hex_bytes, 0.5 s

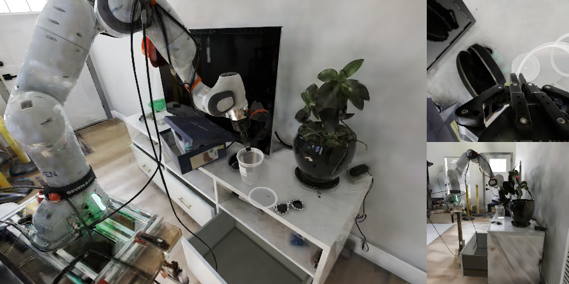R 113 525 787, 23 97 1, -2 2 -100, 6. Camera 1168, -4 52 85, 100 9 0

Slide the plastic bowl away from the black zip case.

8507EF8418007F97F1FFF
